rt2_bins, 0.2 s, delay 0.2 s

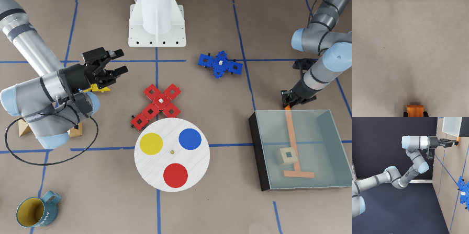R 414 -97 273, -41 91 0, 0 0 -100, 72. L 445 528 19, 0 0 -100, 11 99 0, 22. Camera 846 8 819, -41 7 -91, 5 100 5

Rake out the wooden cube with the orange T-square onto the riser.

0 128 128 128 128 128 128 45 116 128 128 128 128 128 254
